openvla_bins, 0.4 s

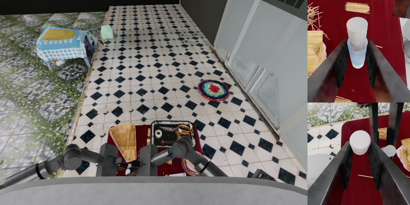R -119 351 739, -69 52 50, 3 -68 73, 19. L -141 359 805, 67 48 57, 10 69 -71, 20. Base. Camera 910, 0 -67 -75

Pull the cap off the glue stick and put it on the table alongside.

128 185 172 128 132 124 45 127 134 137 129 137 121 40 128 128 128
